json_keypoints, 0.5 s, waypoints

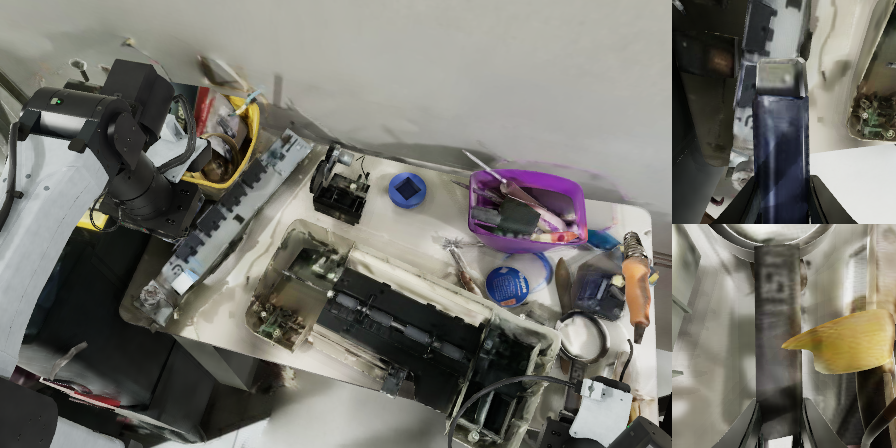R 230 -323 43, 62 -9 -78, -6 -100 7, 20. L 307 248 205, 11 -4 -99, -8 -100 3, 24. Camera 57 -33 816, 44 12 -89, 25 -97 0
{"right": {"points": [155.7, -311.6, 136.2, 231.2, -302.7, 41.3, 228.8, -342.8, 44.1]}, "left": {"points": [293.2, 252.8, 323.8, 304.9, 226.6, 205.3, 308.3, 269.9, 204.0]}}

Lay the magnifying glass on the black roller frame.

{"right": {"points": [157.0, -303.3, 152.9, 241.2, -302.6, 66.7, 240.0, -322.6, 67.8]}, "left": {"points": [341.9, 206.7, 314.6, 356.3, 194.9, 195.6, 357.3, 214.9, 195.4]}}
